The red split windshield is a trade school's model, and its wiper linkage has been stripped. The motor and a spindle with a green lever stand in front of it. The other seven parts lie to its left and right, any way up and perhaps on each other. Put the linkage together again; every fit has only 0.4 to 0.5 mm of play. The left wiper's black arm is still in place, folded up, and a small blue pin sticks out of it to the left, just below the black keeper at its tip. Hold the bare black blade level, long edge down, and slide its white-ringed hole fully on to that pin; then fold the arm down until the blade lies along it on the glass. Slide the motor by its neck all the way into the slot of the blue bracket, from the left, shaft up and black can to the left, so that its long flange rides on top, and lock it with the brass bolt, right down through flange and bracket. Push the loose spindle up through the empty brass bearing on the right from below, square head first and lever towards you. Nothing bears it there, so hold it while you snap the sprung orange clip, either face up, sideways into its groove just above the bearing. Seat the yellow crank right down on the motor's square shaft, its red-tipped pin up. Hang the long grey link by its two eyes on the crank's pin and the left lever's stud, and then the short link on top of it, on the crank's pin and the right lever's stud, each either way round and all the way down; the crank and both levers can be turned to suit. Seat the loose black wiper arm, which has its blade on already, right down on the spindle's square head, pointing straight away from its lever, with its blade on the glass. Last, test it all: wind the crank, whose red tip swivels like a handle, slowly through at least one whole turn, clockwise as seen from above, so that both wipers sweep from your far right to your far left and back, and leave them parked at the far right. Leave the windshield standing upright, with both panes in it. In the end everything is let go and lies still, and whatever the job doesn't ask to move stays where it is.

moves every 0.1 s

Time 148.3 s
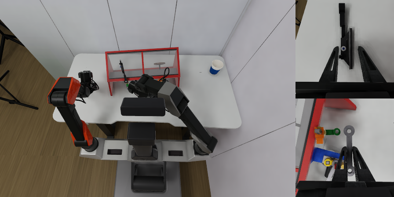C561 R515702374549573548538532413011 L393720402462563568593529524037

R505521486490496495490
R506522486490497495490
R508526482488496494490
R507523484490497494490
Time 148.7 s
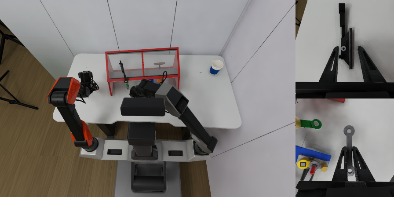C561 R517711369551576540545516412011 L393720402462563568593529524037

R507521485491497495490
R507519486491497496490
R508518485491498496490
R506515488493498497491
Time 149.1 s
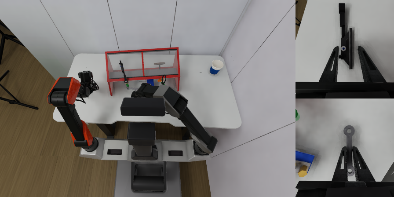C561 R519718363553578533548504413011 L393720402462563568593529524037

R504510492495499498490
R503509496497500498490
R502509498
R502511498
